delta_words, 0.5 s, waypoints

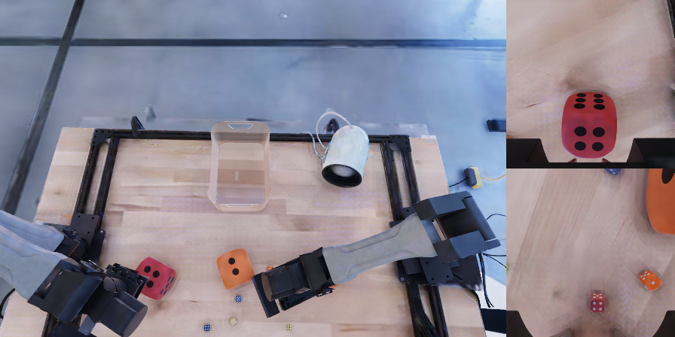R 131 871 63, -17 98 -8, -39 1 92, 45. L -250 750 61, 1 100 0, -91 1 41, 28. Camera 884, 1 91 40, 100 -1 0

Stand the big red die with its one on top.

R left 34 up 9 near 8 tipnear 2 tipleft 7 open 1 L right 0 open 1
